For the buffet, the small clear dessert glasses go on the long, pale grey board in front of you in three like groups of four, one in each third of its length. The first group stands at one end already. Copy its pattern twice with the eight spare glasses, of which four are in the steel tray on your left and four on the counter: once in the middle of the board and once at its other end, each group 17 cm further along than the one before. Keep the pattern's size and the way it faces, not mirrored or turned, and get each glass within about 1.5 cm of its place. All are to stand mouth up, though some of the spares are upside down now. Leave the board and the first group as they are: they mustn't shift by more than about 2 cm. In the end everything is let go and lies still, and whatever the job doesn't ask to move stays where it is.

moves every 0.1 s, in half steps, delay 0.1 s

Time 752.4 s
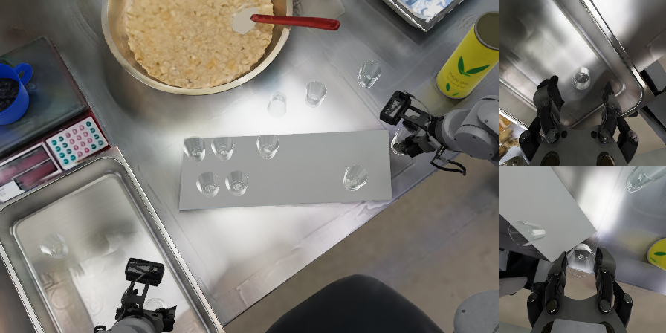C573 R589777351465591523556501583051e656692277 L454776262500592539598508482075e426657196

R479504463500484500490 L498508503
R481504467500486500490 L498506503
R481506465500486500490 L498506503
R476506461499484502490 L499506502
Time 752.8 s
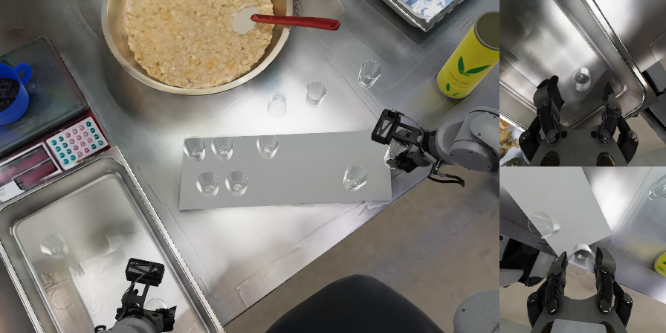C573 R584777343462591518545501589051e657691275 L454778262500592539598508482075e425657197

R489504475500490500490
R491508481500492500490 L499502502
R492512484500494500490 L498502503
R490514483498494499490 L498502503
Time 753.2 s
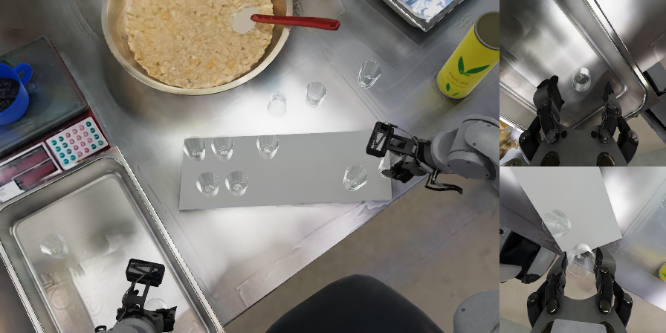C573 R581778338461591515539501592051e657690275 L454778261500592539598508482075e425658197

R492512484498494499490 L498502503
R492510487500494500490 L499502502
R492508487
R492508487500494500490 L499502502
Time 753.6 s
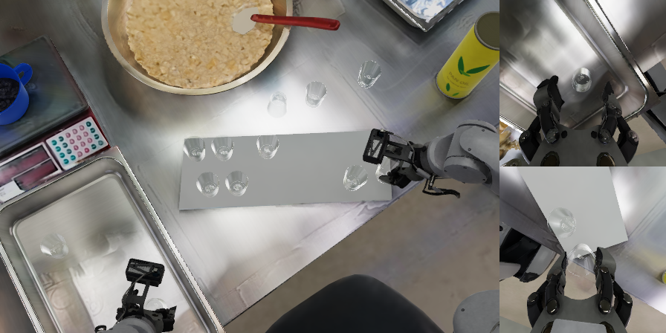C573 R580780335461591514536501593051e657690275 L454779262500592539598508482075e425658198

R494508488
R496506492
R498504496
hold
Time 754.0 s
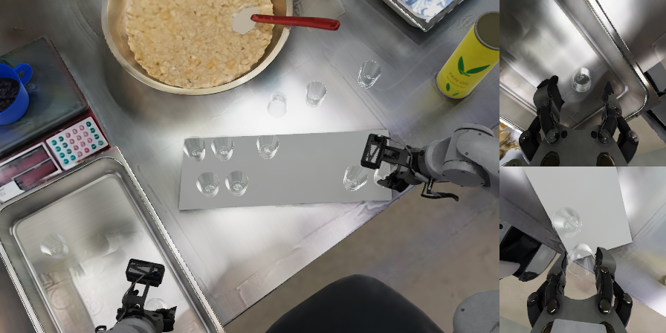C573 R579781333460591513534501594051e657691275 L454779262500592539598508482075e425659198

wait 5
R500510500 L498516499
R500518500 L497526498
R500522500 L498530496
R500518500 L500524497
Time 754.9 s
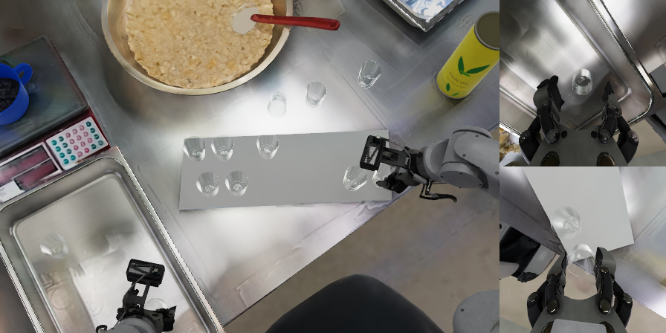C573 R579784333460591513533501594051e656691276 L453782262499592539598508482075e425660200

R500514500 L500518497
R500512500 L498516499
R500510500 L498516499
R503510500 L498514499
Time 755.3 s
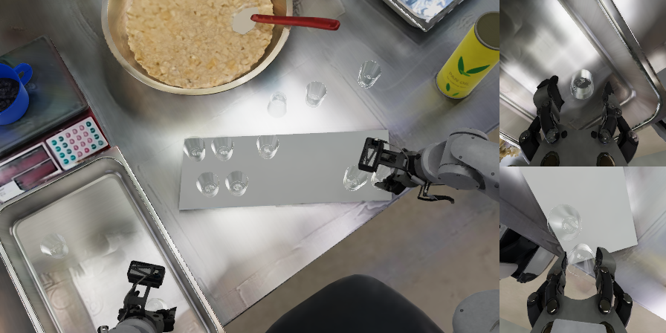C573 R578786333460591513533501594051e656692277 L453786262499592539598508482075e424663202

R502510501 L498514499
R502508501 L500510500
L501504498
hold
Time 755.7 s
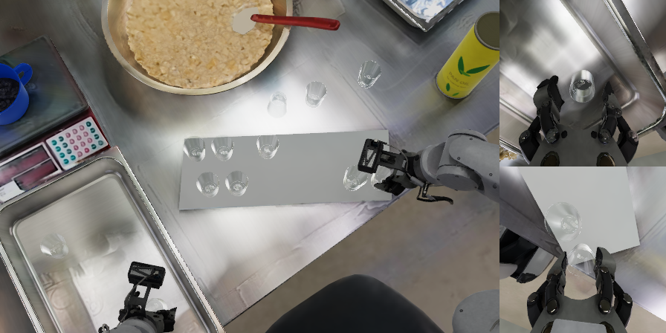C573 R579788333460591513533501594051e656693278 L453788261499592539598508482075e424664203

hold
hold
R500500500500500500526 L500500500500500500460
R500500500500500500526 L500500500500500500460
R500500500500500500523 L500500500500500500460
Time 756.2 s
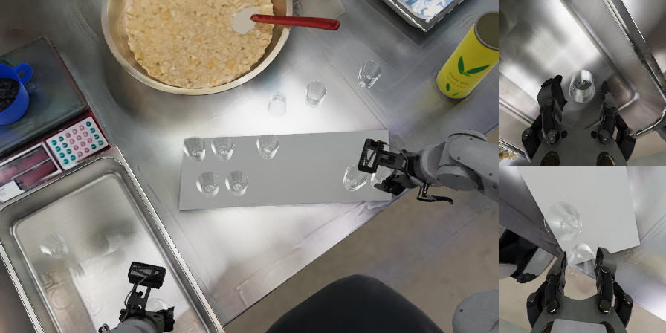C573 R579788333460591513533501594061e656693278 L453788261499592539598508482054e424664203

R500500500500500500506 L500500500500500500460
L500500500500500500460
L500500500500500500460
hold
